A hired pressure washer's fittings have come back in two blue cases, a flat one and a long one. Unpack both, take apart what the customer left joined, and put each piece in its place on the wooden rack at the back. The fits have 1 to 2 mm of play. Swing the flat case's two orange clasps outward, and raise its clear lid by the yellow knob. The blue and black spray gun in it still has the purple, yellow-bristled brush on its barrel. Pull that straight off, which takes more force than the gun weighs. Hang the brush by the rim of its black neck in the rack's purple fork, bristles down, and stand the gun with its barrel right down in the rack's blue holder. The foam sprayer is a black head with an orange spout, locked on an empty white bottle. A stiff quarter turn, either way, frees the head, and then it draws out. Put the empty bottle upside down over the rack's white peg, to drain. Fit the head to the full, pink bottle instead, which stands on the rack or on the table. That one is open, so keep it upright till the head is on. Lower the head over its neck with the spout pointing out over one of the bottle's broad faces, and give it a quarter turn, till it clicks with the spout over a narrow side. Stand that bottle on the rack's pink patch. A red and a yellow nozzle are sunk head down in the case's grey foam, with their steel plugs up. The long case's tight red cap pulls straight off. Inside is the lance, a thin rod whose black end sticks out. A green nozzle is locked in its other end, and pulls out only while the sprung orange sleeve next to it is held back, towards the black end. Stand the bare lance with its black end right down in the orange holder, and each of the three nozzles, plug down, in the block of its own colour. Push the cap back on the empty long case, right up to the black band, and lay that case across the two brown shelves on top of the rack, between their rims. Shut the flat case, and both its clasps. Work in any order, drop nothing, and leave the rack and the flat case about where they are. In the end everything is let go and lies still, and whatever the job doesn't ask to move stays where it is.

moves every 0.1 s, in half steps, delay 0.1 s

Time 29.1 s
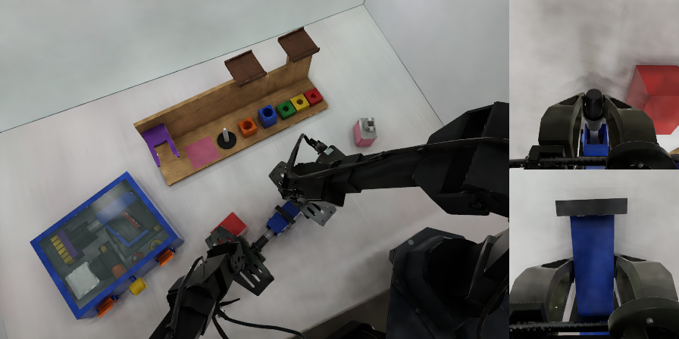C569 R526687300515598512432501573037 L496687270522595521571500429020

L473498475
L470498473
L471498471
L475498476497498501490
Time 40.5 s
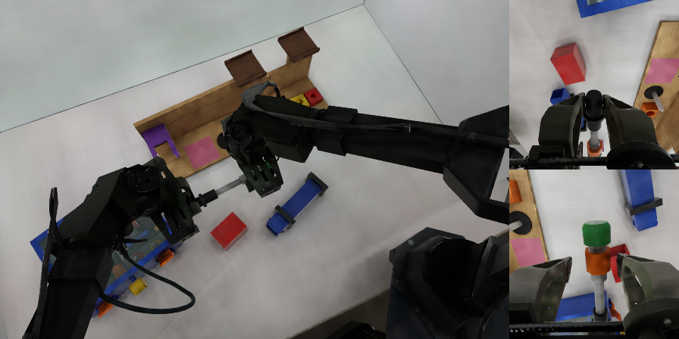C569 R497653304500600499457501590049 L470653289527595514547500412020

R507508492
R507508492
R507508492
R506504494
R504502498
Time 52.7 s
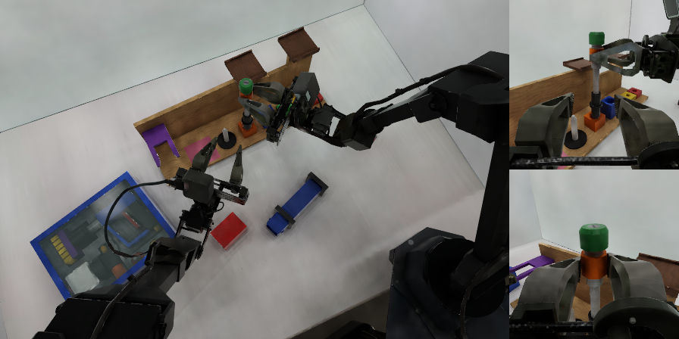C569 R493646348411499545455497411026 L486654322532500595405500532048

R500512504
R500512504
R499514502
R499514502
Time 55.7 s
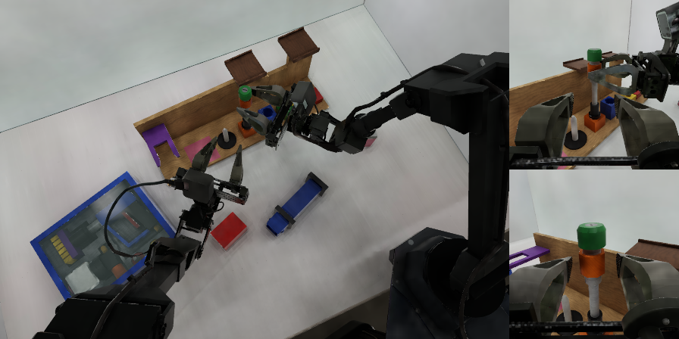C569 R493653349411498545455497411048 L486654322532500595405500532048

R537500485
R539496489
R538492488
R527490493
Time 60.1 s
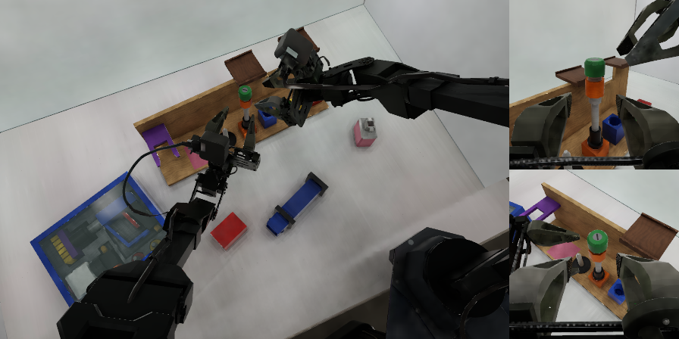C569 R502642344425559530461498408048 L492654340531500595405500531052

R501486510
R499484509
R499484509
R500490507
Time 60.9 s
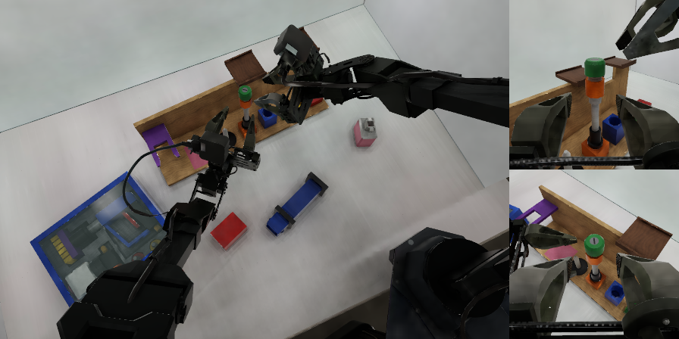C569 R502640345425558532460499408048 L492654340531500595405500531052

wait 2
L503502507
L506500513
L509500517
L508498514
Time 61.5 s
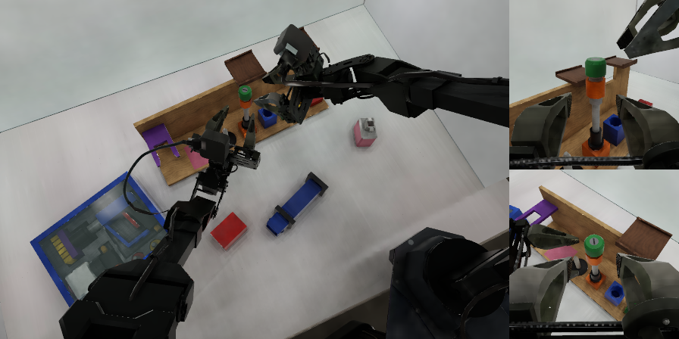C569 R502640345425558532460499408048 L492654341531500595405500531052

L508498514
L508498514
L506498513
L507498511
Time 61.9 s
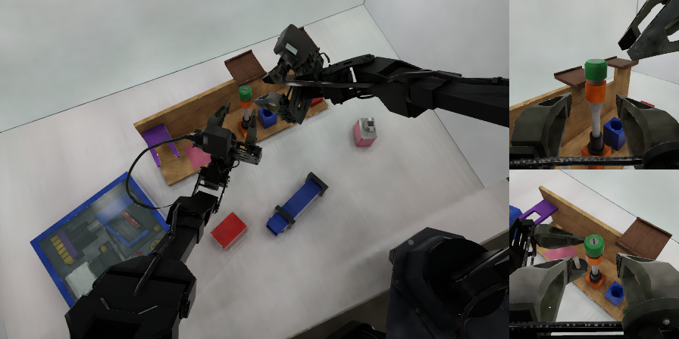C569 R502640345425558532460499408048 L493654343531500595405500531052

L507498511
L507498511
L507496509
L508498507
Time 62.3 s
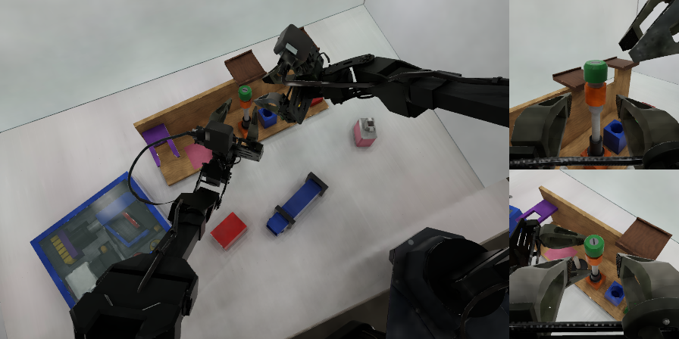C569 R502640345425558532460499408048 L494654345531500595405500531052

L507496509
L508498510
L507496511
L507496511
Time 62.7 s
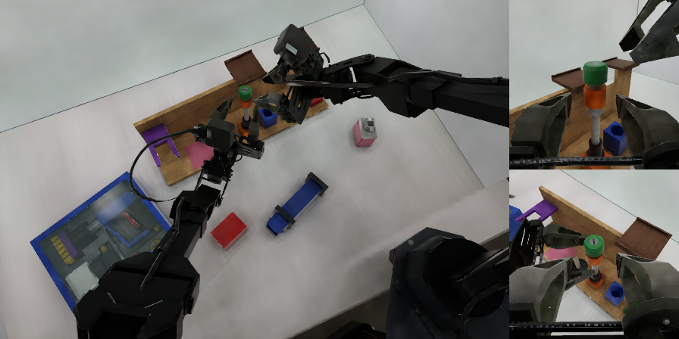C569 R502640345425558532460499408048 L494655347531500595405500531052

L507496511
L507496511
L504494509
L507496504
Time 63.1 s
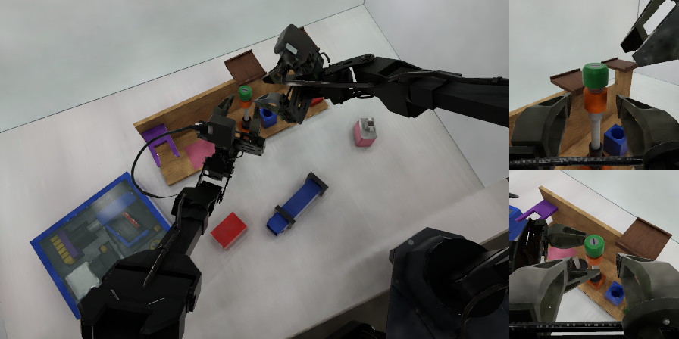C569 R502640345425558532460499408048 L495655349531501595405500531052

L506496501
L503494502
L503494502
L504496500
L503496499
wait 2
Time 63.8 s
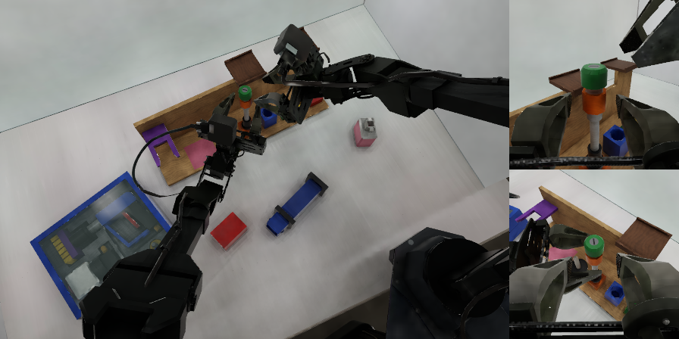C569 R502640345425558532460499408048 L496654349531500595405500531052

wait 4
L499498502503502499460
L500498500502502501460
L499498502500500500462
L500500500500500500475
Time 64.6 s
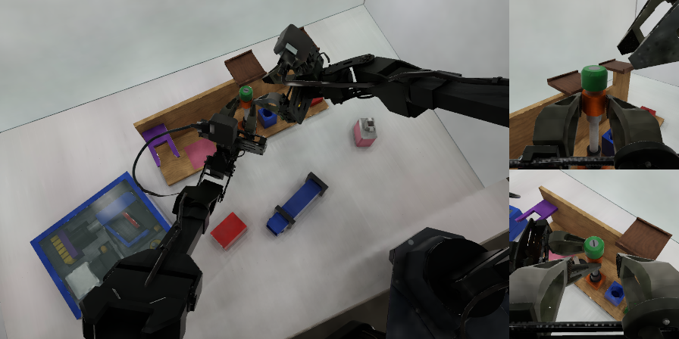C569 R502640345425558532460499408048 L496654349532500595405500532027

L497500501500500500475
L497502501500500500475
L500504500
L500508500
L500510500
L500514500
L500518500
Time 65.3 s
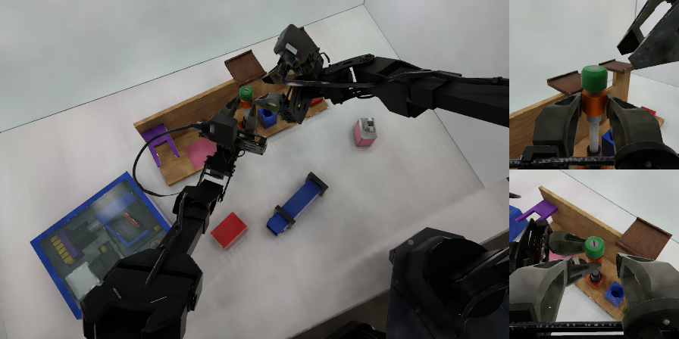C569 R502640345425558532460499408048 L496654349532499595405500532027

L500522500
L500514500
L500512500
L500510500
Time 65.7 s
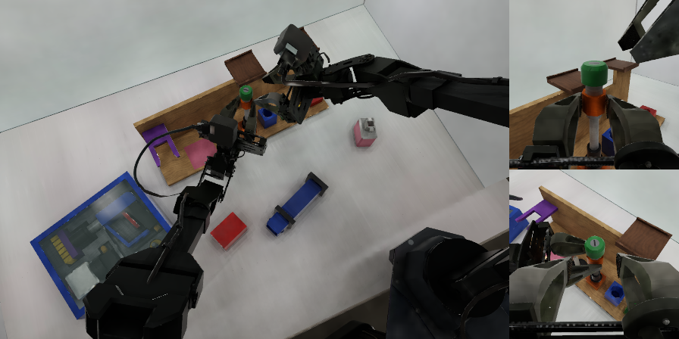C569 R502640345425558532460499408048 L496655349532499595405500532027

L500510500
L499512497
L498510499
L498510499
L498508499
L501508498
L501506498
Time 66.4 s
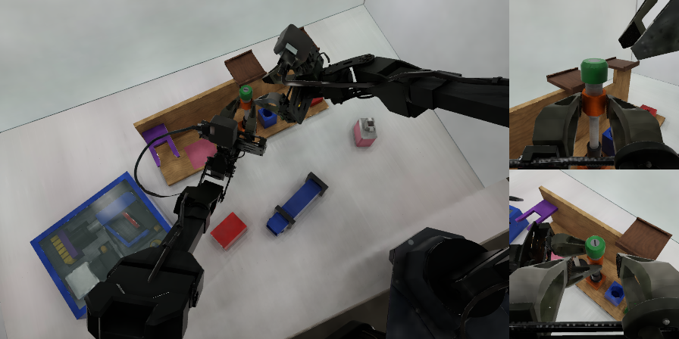C569 R502640345425558532460499408048 L496656349532499595405500532027

L501504498
L498504499
hold
L501504498
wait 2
R491506504
R484512507
R477520512 L501504498
R470530508
R471532506 L501504498
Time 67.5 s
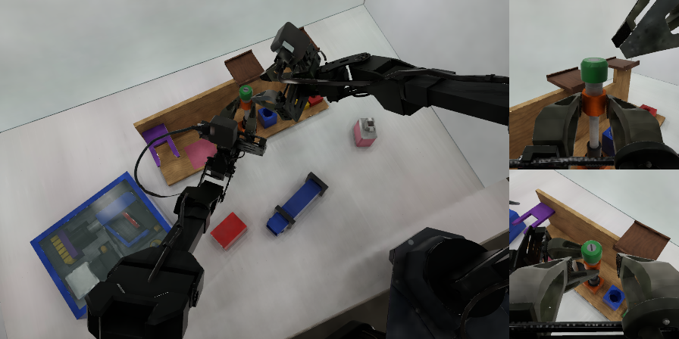C569 R500641347425557533460500409048 L496656349532499595405500532027

R473528502
R479524504
R485518502
R486518501
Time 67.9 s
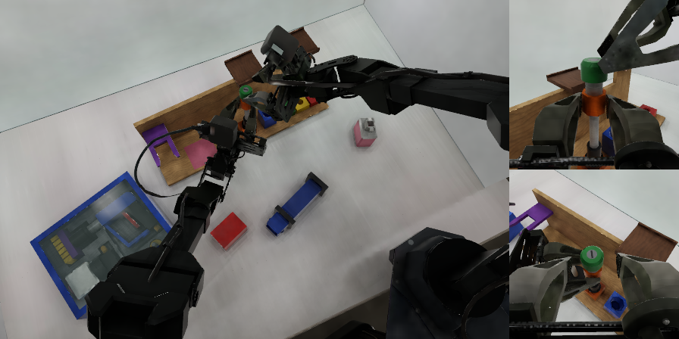C569 R496643348425557533460500409048 L496656349532499595405500532027

R486520501
R481520500
R481520500
R485516498
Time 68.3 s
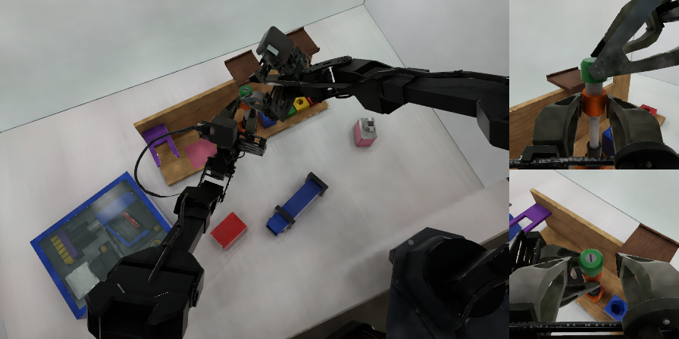C569 R494645349425557533459499409048 L496656349532499595405500532027

R489512498
R494510499
R495510497
R495510497
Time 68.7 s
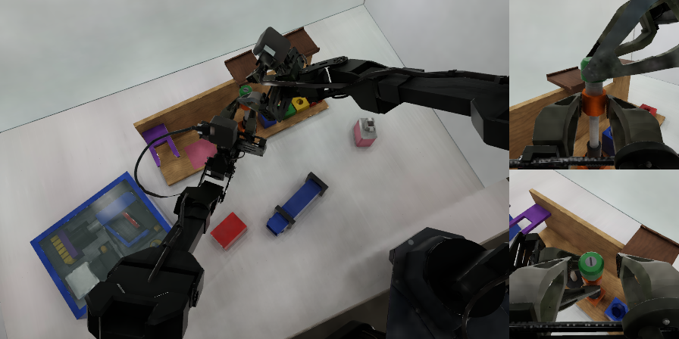C569 R493645350425557533460500409048 L496656349532499595405500532027

R495510497
R498508496
R498504496
hold
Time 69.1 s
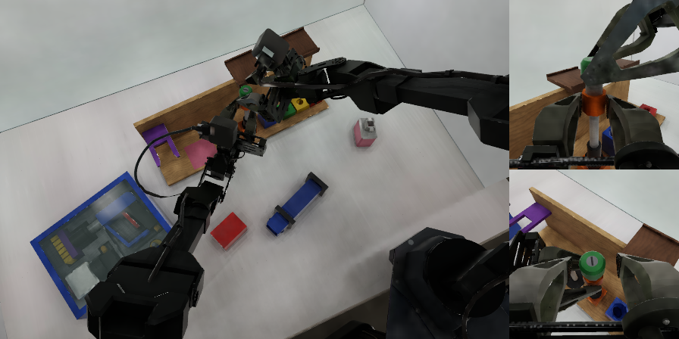C569 R493646349425558532460499408048 L496656349532499595405500532027

hold
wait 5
R500502500500500500460
R500502500500500500460
R500502500499500502467
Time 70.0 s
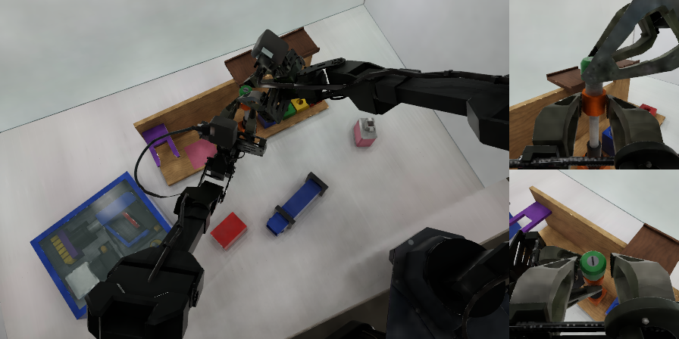C569 R493647349425558532460500408031 L496656349532499595405500532027

R502500501500500500474
R502500501499500502474
R502502501500500500474
R502496501
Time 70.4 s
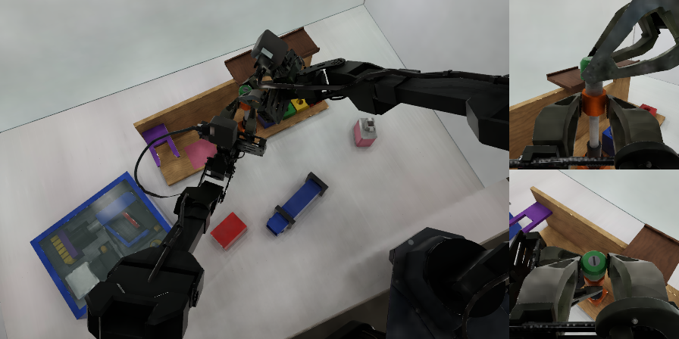C569 R492647349425558532460500408027 L496656349532499595405500532027

R501490503
R501484503
R500478504
R500466504
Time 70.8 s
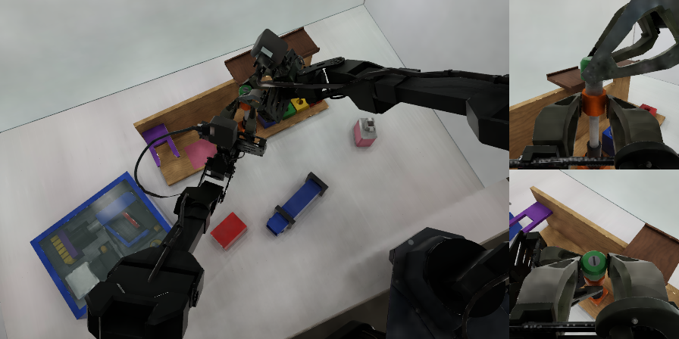C569 R492647349425559531460499408027 L496656349532499595405500532027

R499450506
R497440505
R496436507505498503490
R496450507505498503490
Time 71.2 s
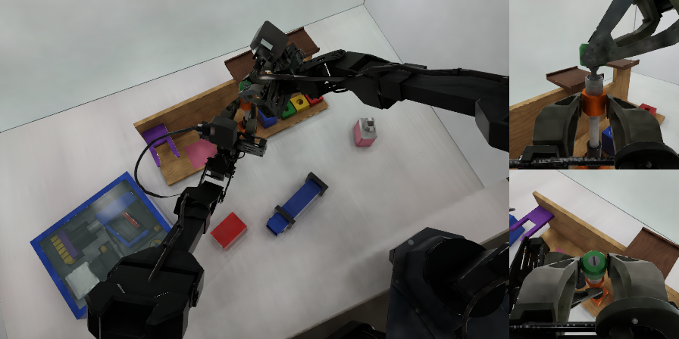C569 R492642349426559531460498408027 L496657349532499595405500532027

R497466505
R500476504
R499476506
R499476506
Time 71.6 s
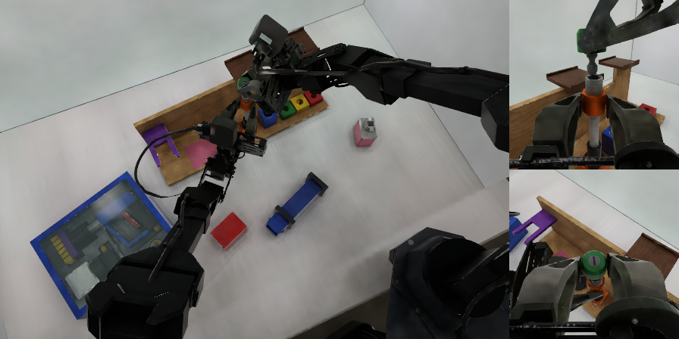C569 R492640349425559530461498408027 L496657349532499595405500532027

R500478504
R500482504
R500490504
R499494502
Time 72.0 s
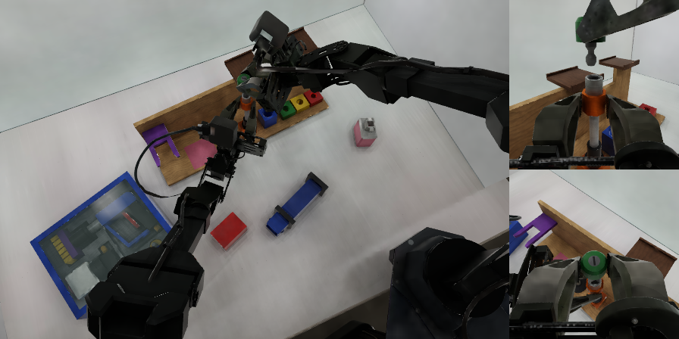C569 R492638349425558531461499408027 L496657349532499595405500532027

hold
hold
hold
hold
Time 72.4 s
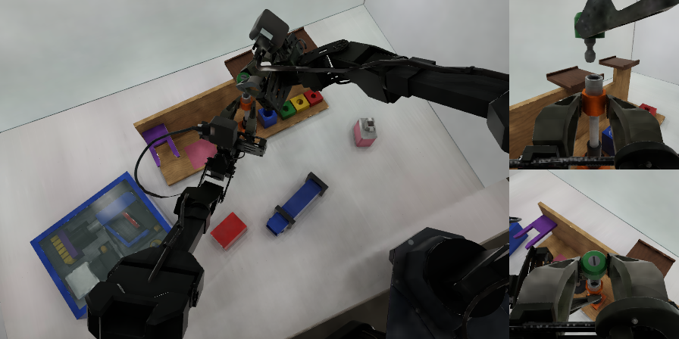C569 R492637350425558531461499408027 L496657349532499595405500532027

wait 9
R510506503
R520512510503500499490
R530518513
R532524512
R533530508
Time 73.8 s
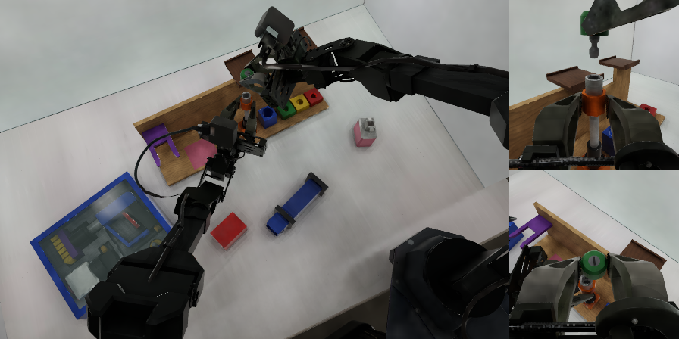C569 R494636352424556533461502408027 L496657349532499595405500532027

R532536505498500499490
R525536501
R522538502
R523544500493500496490
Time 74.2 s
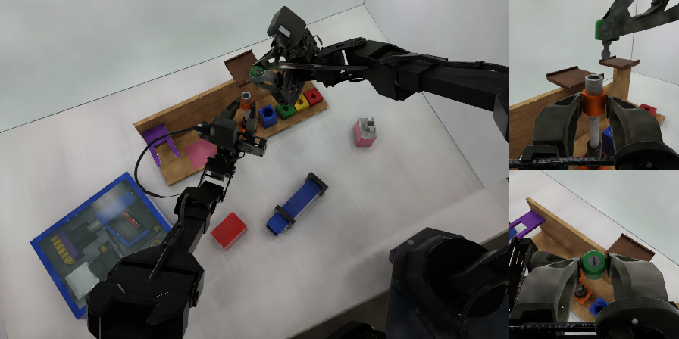C569 R499638354424555534461503408027 L496657349532499595405500532027

R525550501493500496490
R525550501494500494490
R525550501493500496490
R526550499493500496490
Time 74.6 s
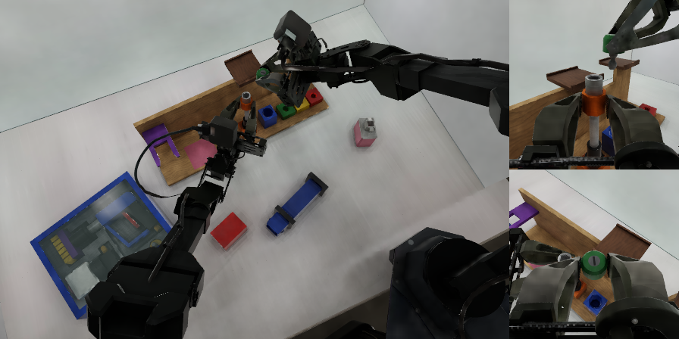C569 R502642356425556534460503408027 L496657349532499595405500532027

R526550499495500497490
R521542496495500497490
R520544498492500498490 L499498502
R520548498492500498490 L500494500
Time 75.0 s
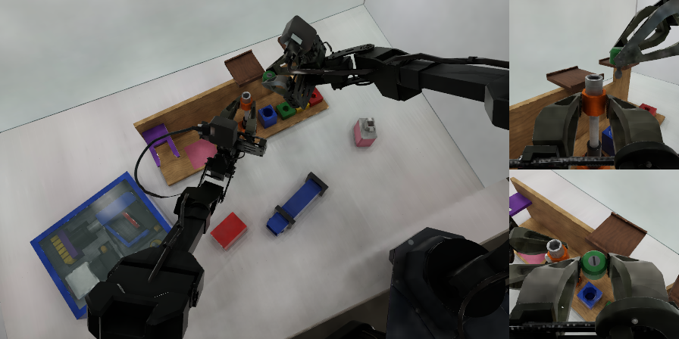C569 R505647358425557534460503408027 L496657349532499595405500532027

R522550499494500499490 L500494500
R522550499494500499490 L499490502
R521550496492500498490 L499488502
R523550497492500498490 L502486501
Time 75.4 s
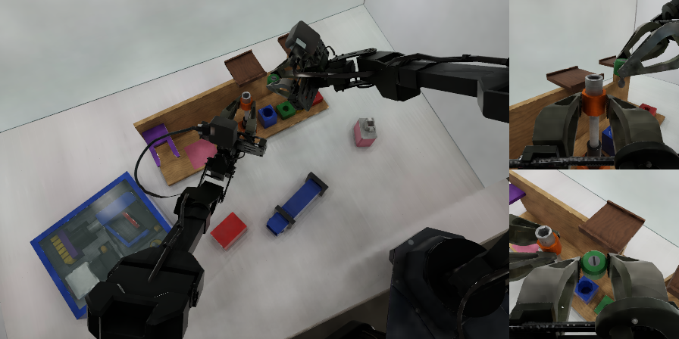C569 R508651359426557534460502408027 L496657349532499595405500532027

R524552495493500496490 L499482502
R517542494495500497490 L500484500
R515540495 L500486500500500500523
R516546493 L500484500501500498523
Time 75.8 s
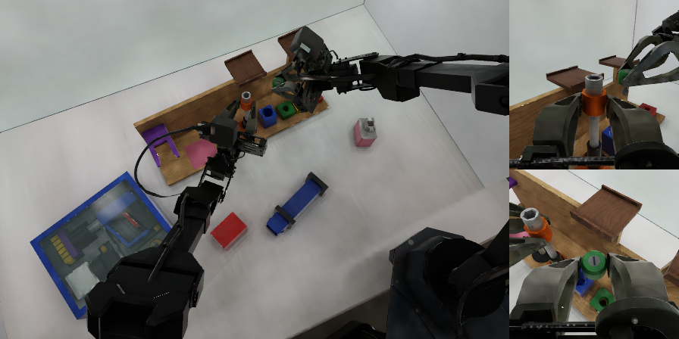C569 R511656360426558534460502409027 L496657349532500595405500532028

R519552492494500499490 L500484500501500498518
R519550495493500500490 L499478502
R520550493493500500490 L501478503
R519550495494500499490 L499482502
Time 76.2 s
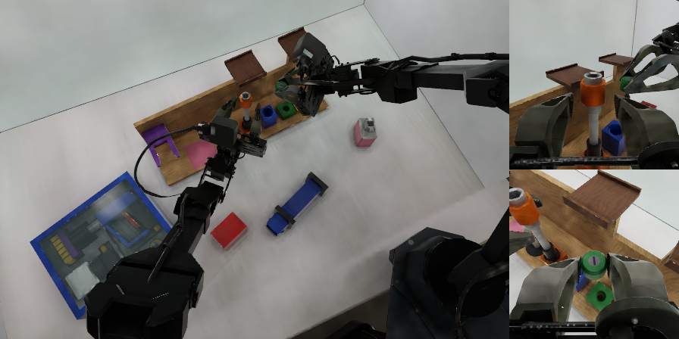C569 R513661361426559534459502409027 L496657349532501595405500532048

R518544497 L499486502
R515546495 L500492500
R514544497497498501490 L500496500
R513546498
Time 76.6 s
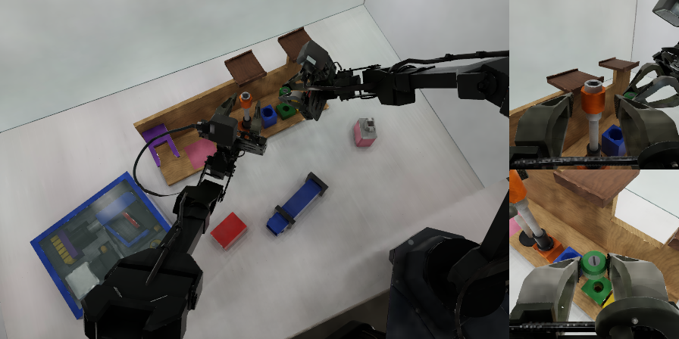C569 R516668362427559533460501409027 L496655349532500595405500532048

R512544500499498502490
R508534498
R507522497
R504514498
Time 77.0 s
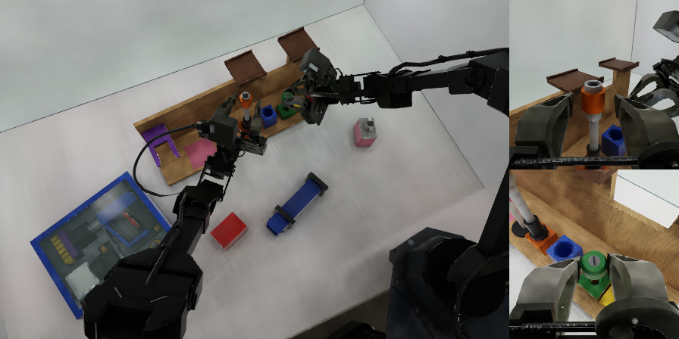C569 R517672362426559533460501408027 L496655349532500595405500532048

R502510497 L496500491
R500512496 L492500479
R501510494 L490498478
R502508497 L488500474
